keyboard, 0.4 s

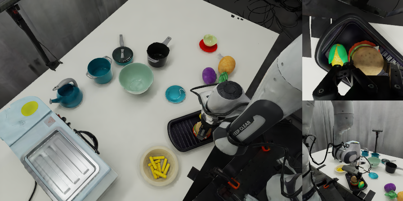R 227 848 288, 0 100 0, -50 0 -87, 62. Camera 890, 0 89 45, 100 0 0

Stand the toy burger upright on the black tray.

> a1 w1 z25
